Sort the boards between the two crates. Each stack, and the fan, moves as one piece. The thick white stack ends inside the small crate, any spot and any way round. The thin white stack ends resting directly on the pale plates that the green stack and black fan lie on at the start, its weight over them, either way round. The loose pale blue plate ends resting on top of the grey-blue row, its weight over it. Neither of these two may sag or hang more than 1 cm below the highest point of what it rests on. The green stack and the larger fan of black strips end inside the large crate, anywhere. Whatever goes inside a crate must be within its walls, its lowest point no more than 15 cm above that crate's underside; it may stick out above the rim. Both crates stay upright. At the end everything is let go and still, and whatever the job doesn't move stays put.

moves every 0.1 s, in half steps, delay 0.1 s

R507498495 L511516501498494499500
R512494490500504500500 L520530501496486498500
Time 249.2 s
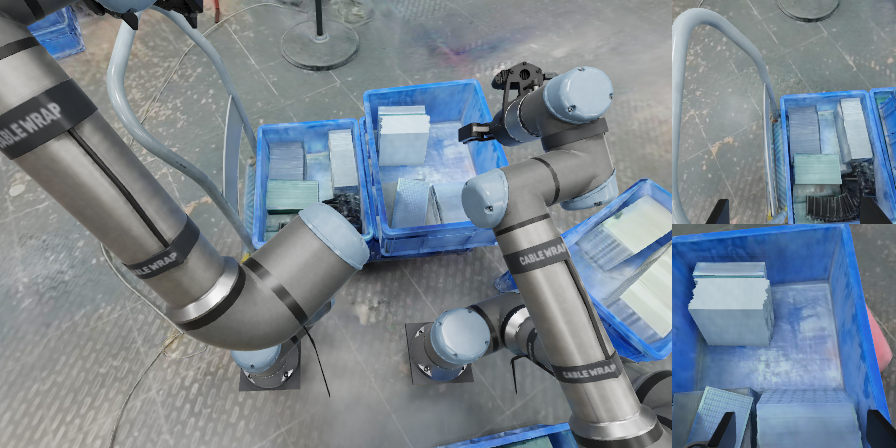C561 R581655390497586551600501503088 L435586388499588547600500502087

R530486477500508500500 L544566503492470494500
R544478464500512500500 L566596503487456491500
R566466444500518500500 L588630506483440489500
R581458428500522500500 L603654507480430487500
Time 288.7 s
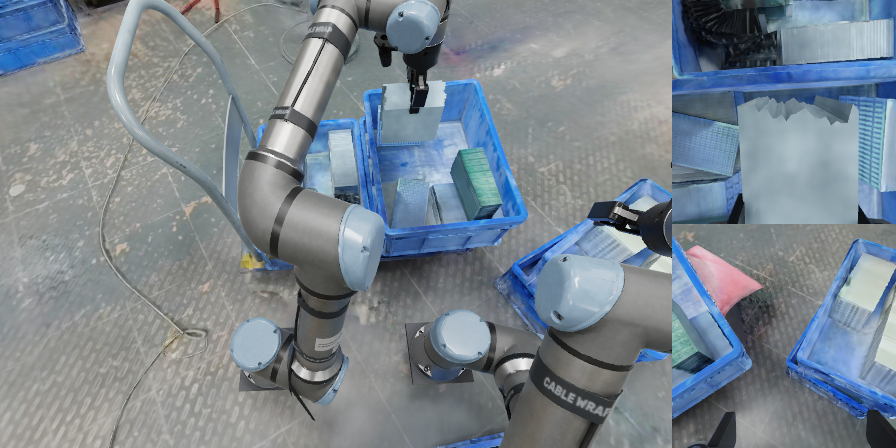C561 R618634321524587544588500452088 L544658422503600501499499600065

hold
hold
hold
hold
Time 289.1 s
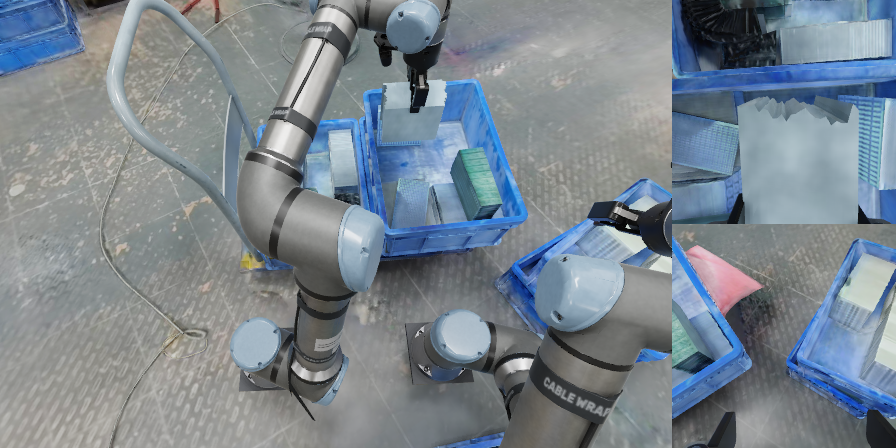C561 R618634321524587544588500452088 L544658422503600501499499600065

hold
L482498504
L465494506
L423490518
L388488527
L349490533
L321492534496500500490
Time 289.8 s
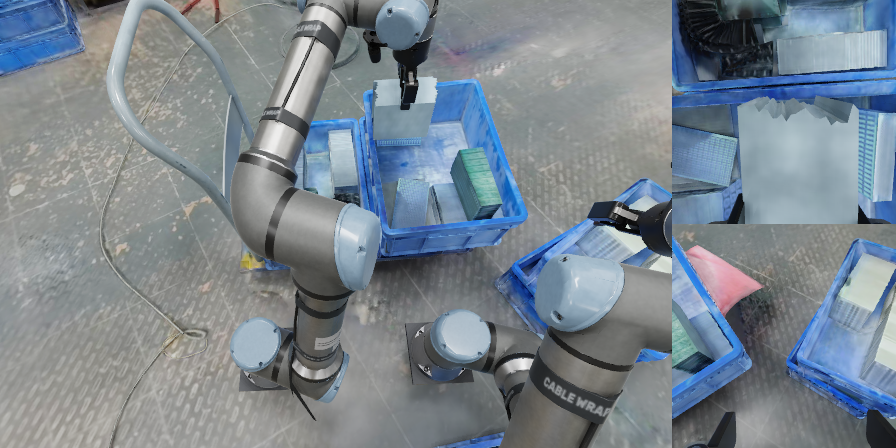C561 R618634321524587544588500452088 L535656424503600502499498600065

L301500521491500500490
L291506510486498501490
L288520494481498501490
L287532483478498502490
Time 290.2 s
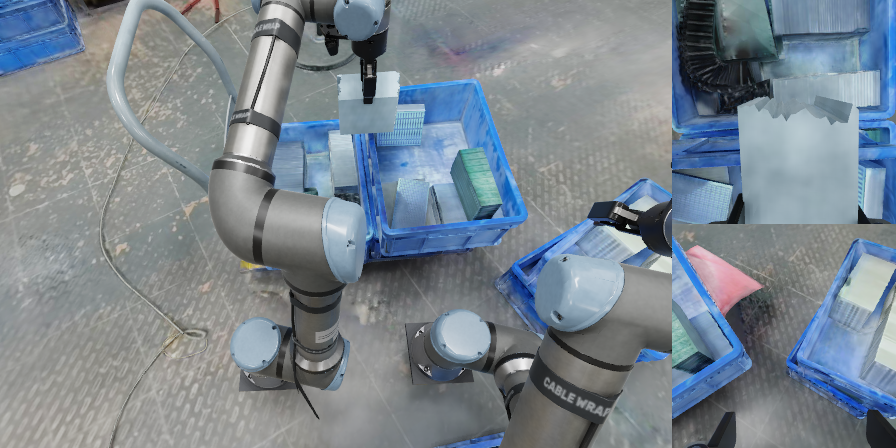C561 R618634321524587544588500452088 L511656427503600498499502600065

L298560472474498502490
L308584466472498501490
L326614462470498502490
L341638459470498502490
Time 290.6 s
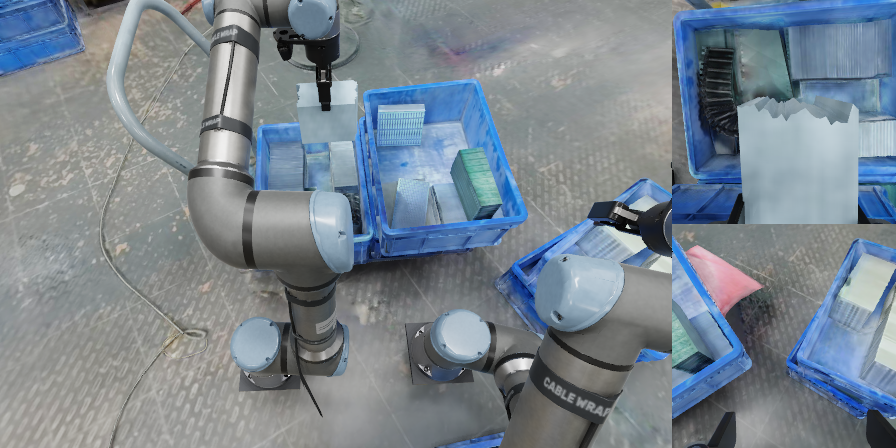C561 R618634321524587544588500452088 L487664425502599488498512599065

L359658459470498502490
L372672460472498501490
L390684460477498501490
L406692459481498501490
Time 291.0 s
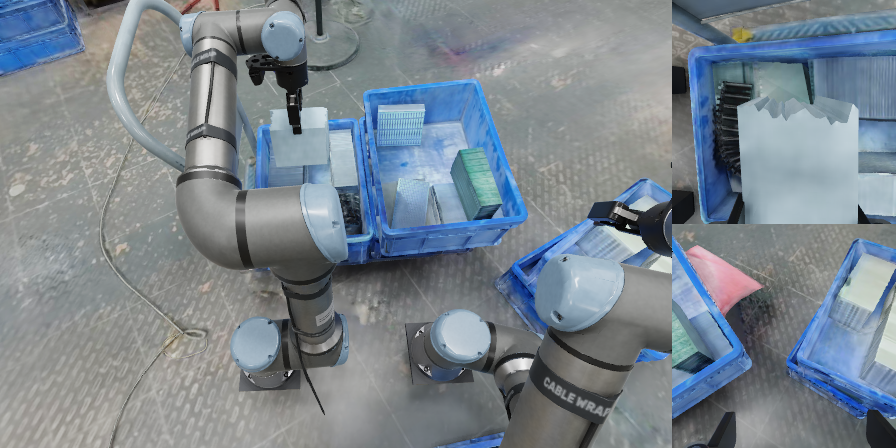C561 R618634321524587544588500452088 L468686420501597475497525597065

L428692464487498500490
L444688468491500500490
L461674475
L472662481
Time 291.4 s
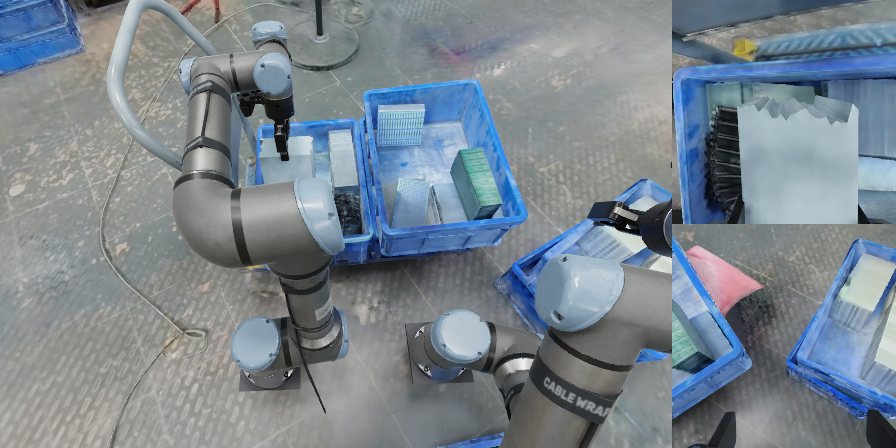C561 R618634321524587544588500452088 L462705417501596471497529596065

L481640488
L487620491
L492596494
L494578494
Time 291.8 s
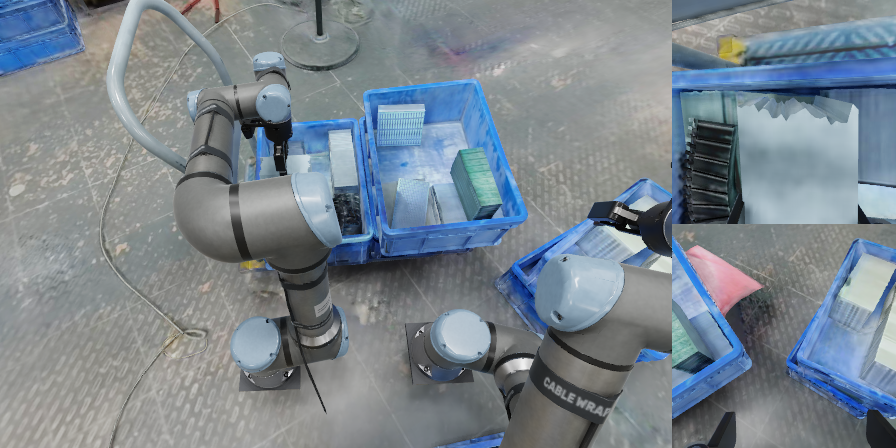C561 R618634321524587544588500452088 L459722416501596471497529596065

L496562495
L497552496
L497538496499500502522
L499526497499500502522
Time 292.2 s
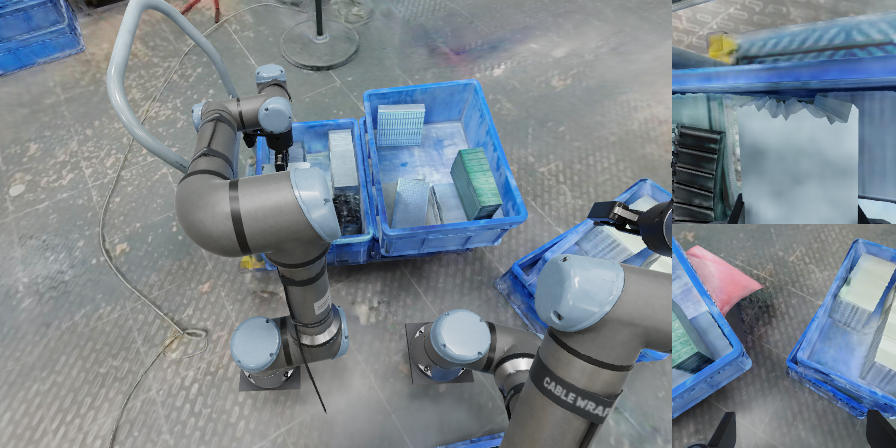C561 R618634321524587544588500452088 L459727415501596471497529596065

L499516497499500502522
L500510496498500499522
L502508496498500499522
L503506495498500499509
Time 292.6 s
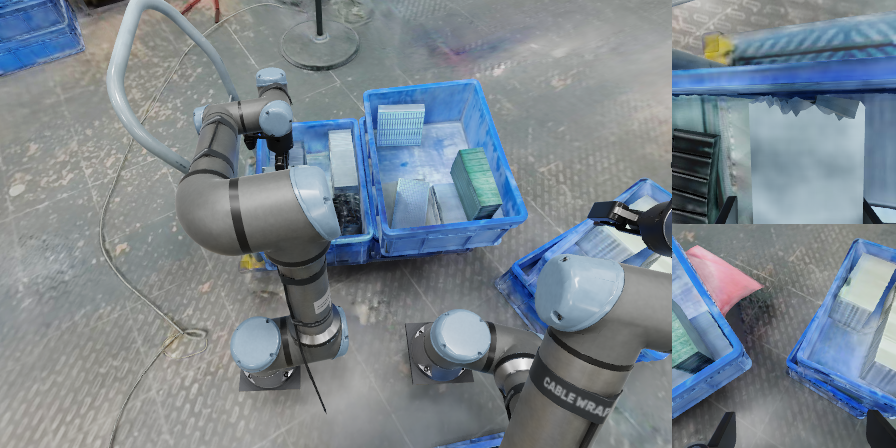C561 R618634321524587544588500452088 L459729416500596471497529596087

L503506495
L500506496
L500506496
L501504498
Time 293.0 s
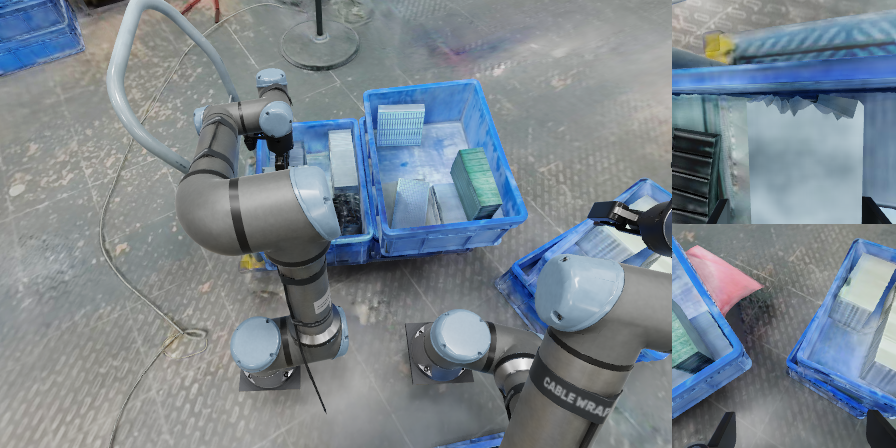C561 R618634321524587544588500452088 L459729415501596471497529596087

hold
hold
hold
hold
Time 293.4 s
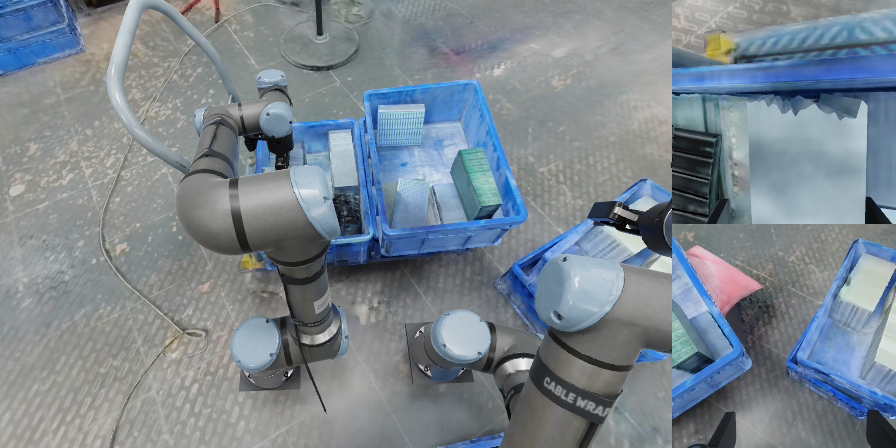C561 R618634321524587544588500452088 L459729415501596471497529596087

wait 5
L498478504
L499460506
L512432502502492501500
L524408497505484503500
L564422457515462506500
L597444420522444509500
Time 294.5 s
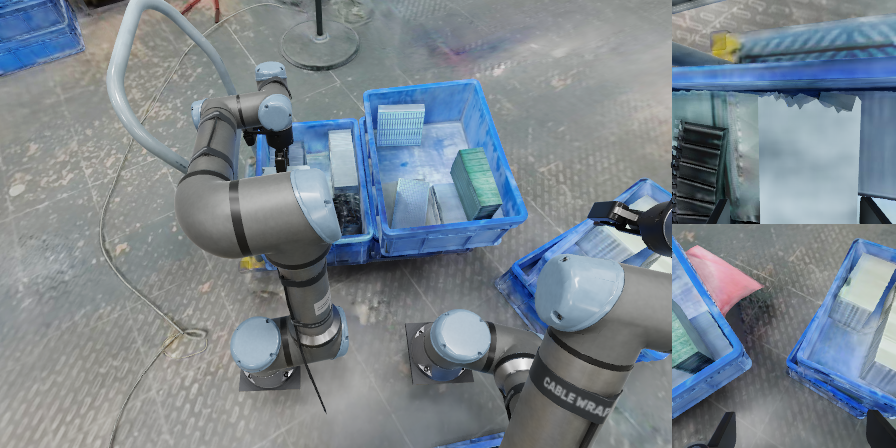C561 R618634321524587544588500452088 L462720414502596473490527596087

L622468386530428511500
L637486364532418512500
L635496365532420512500
L627500370530424511500
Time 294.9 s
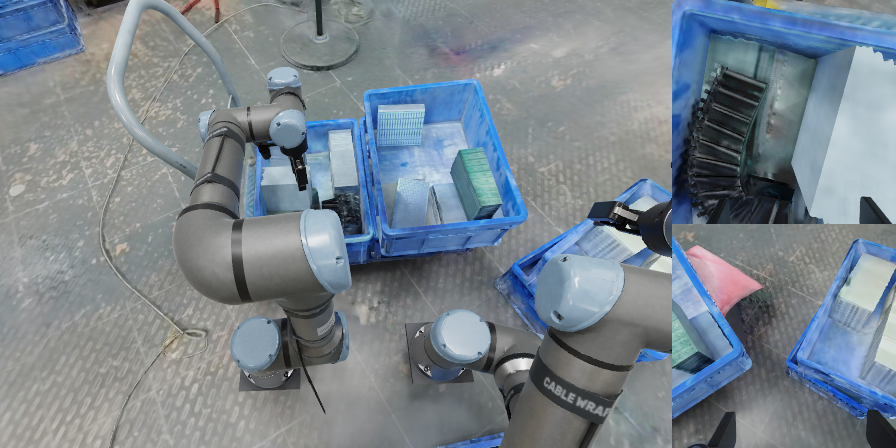C561 R618634321524587544588500452088 L477717400503599486459513590087

L609502388527434510500
L593502402523444508500
L570502424518456505500
L553502442513468505500
